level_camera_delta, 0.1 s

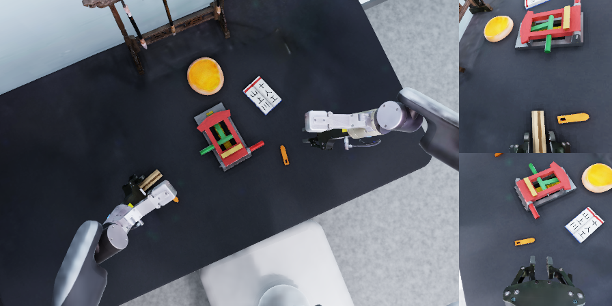R 199 1172 185, -62 79 -1, -3 0 100, 20. L -219 1249 61, 20 82 53, 61 32 -72, 35. Camera 1274, 0 99 12, 100 0 0

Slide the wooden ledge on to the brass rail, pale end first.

R500500500500500500502 L501500500500500500496
